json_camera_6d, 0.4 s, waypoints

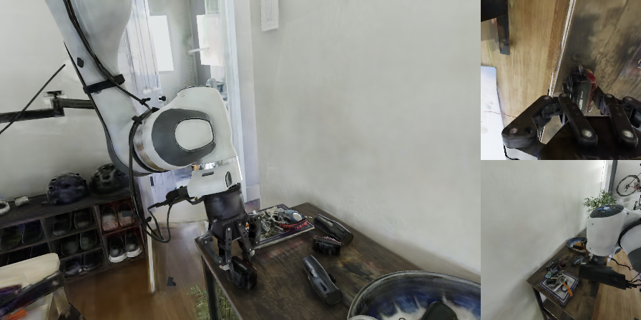R -1 210 548, 21 97 10, 80 -23 56, 38. Camera 404, -7 -95 -32
{"arm": {"position": [-0.001, 0.210, 0.548], "rotation": [-0.566, 0.037, 0.824, 0.797, -0.232, 0.558], "gripper": 0.038}}

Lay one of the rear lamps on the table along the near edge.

{"arm": {"position": [0.008, 0.216, 0.550], "rotation": [-0.557, 0.036, 0.829, 0.801, -0.239, 0.549], "gripper": 0.000}}
